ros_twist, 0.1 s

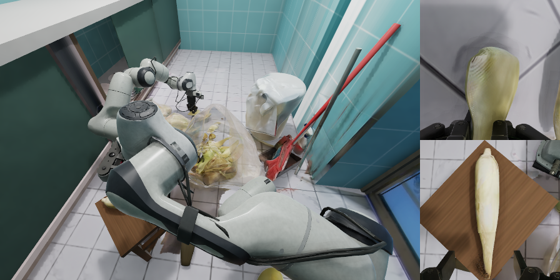R -181 -64 450, -12 23 -97, 89 45 0, 70. L 641 340 29, -26 -16 -95, -27 -93 23, 21. Camera -287 -389 983, 58 34 -74, 51 -86 0

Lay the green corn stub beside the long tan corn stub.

right_twist: {linear: {x: 0.000, y: 0.000, z: 0.000}, angular: {x: 0.00, y: 0.00, z: 0.00}}
right_gripper: {position: 0.069}
left_twist: {linear: {x: -0.039, y: -0.012, z: 0.010}, angular: {x: 0.00, y: 0.00, z: 0.00}}
left_gripper: {position: 0.061}
